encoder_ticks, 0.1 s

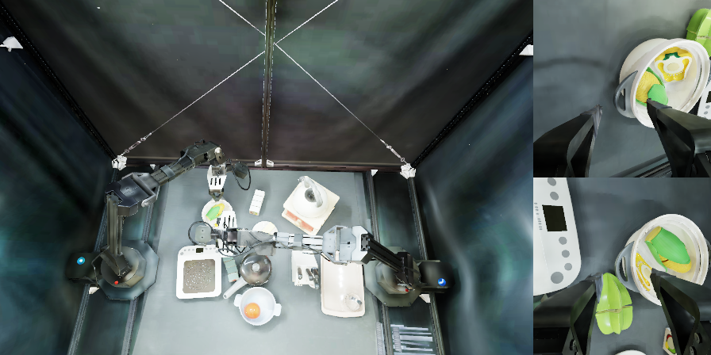R joints -7 40 -26 -22 45 2, 130 154 74, 32 47 -82, 94 -3 34, 46. L joints 50 27 -4 -15 83 48, 274 172 68, -37 -3 -93, -93 -7 37, 43. Camera -196 5 1225, 43 -1 -90, 2 -100 2
1967,2503,1755,1803,2563,2070,46,2614,2353,1999,1878,2992,2594,43

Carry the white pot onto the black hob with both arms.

1961,2531,1733,1803,2563,2067,44,2611,2358,2018,1877,2977,2598,44
